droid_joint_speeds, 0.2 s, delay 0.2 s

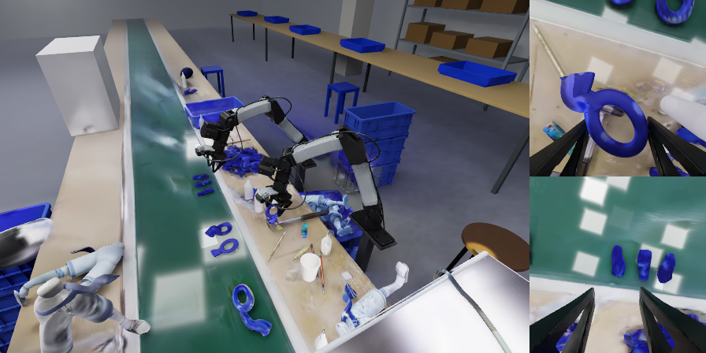R joints 9 132 125 -58 0 1, 540 -223 138, 42 6 -91, 15 -99 1, 57. L joints -35 113 86 -52 -14 -51, 360 109 79, 28 10 -96, 29 -96 -2, 73. Camera 727 929 878, -30 -76 -57, -93 37 -1

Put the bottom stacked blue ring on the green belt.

[0.00, 0.00, 0.00, 0.00, 0.00, 0.00, 0.41, 0.54, 0.45, 0.61, -0.05, 0.22, 0.80, 0.66]
